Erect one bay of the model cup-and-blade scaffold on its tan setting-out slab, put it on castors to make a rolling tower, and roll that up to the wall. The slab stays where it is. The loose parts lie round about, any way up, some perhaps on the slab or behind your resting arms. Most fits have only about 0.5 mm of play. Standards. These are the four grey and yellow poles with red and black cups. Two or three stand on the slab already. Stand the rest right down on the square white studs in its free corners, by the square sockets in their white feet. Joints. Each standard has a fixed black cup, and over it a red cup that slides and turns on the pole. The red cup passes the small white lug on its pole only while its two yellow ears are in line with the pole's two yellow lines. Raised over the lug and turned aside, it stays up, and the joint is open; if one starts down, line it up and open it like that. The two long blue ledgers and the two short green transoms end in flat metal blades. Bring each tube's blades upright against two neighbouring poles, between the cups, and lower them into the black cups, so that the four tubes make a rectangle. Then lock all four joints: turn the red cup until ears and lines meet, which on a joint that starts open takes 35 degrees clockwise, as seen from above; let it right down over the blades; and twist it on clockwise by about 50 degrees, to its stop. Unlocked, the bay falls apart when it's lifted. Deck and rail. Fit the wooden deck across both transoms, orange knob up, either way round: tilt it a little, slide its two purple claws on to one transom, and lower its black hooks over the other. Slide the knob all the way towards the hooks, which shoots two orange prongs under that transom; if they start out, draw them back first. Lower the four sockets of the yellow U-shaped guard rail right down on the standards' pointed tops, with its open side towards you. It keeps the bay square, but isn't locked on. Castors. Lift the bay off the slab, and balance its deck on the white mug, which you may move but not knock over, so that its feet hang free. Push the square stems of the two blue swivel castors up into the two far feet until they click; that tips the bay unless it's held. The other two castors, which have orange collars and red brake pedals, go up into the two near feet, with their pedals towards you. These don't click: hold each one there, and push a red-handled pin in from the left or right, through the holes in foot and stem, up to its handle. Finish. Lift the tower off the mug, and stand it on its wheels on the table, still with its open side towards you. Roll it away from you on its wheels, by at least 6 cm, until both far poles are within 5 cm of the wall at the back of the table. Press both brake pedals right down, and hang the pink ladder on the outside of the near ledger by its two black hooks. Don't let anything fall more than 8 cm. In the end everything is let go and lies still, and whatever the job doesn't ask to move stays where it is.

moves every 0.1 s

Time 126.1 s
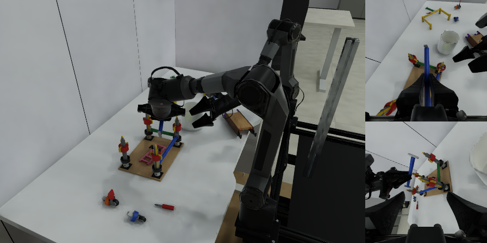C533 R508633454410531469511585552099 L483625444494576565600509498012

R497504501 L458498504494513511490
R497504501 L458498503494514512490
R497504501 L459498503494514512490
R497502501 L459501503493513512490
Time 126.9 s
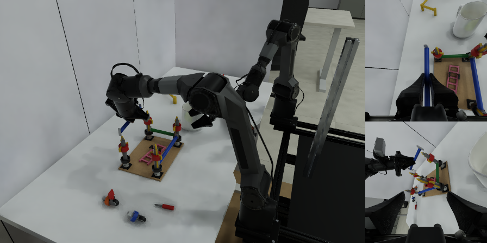C533 R508634454410532469511584553099 L456630448496582557592526470012

L487533500497505505490
L490523500498503505490
L494520499499501504490
L497518499
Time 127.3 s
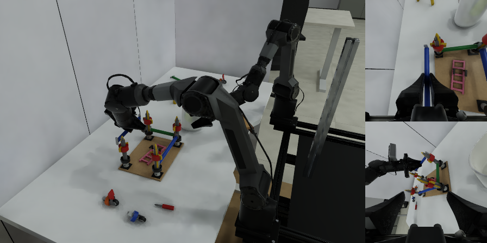C533 R507634454410532469511584553099 L454639447496583555590527466012

L499518500
L499516500
L499513500
L499510500
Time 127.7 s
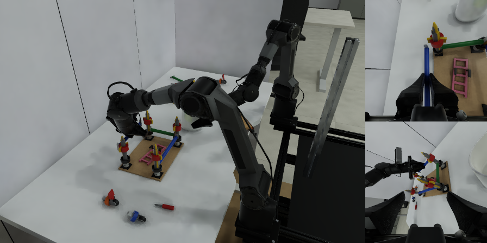C533 R507634454410532469511584553099 L454644447496583556590528466012

L500509500
L500508500
L500508500
L500508501
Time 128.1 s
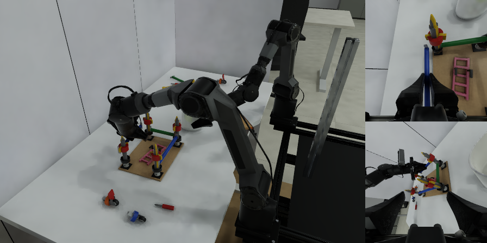C533 R507634454410532469511584553099 L455647447495583556590528466012

L500506501
L499503501
hold
hold
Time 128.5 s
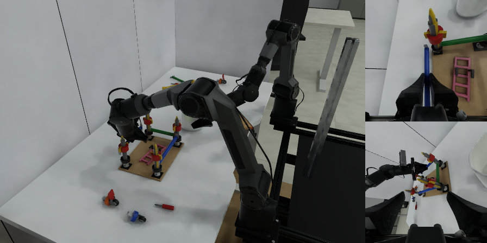C533 R507634454410532469511584553099 L455648447495583556590528466012

hold
hold
hold
hold
hold
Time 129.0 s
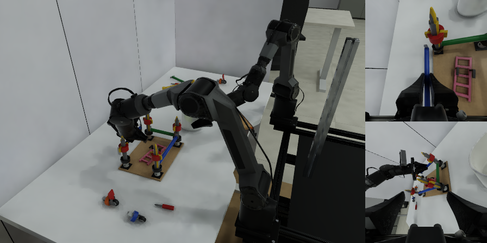C533 R507634454410532469511584553099 L454648447494583556590529466012

hold
hold
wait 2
L500497500501500502490
L499495500501499504490
